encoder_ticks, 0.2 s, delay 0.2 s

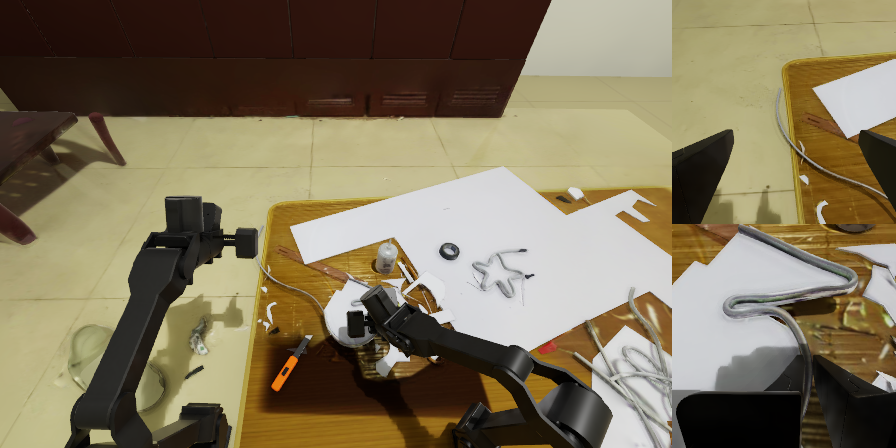R joints 43 82 40 -15 19 32, 278 -97 52, 59 11 -80, 11 -99 -6, 5. L joints -1 70 75 -43 0 1, 357 275 290, 79 -2 -61, -2 -100 -1, 85. Camera -93 16 817, 68 0 -73, 1 -100 1
2537,2985,2501,1873,2259,2412,5,2040,2839,2903,1559,2053,2055,85

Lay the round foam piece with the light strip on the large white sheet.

2485,2953,2777,1577,2243,2387,0,2040,2839,2903,1559,2053,2055,85
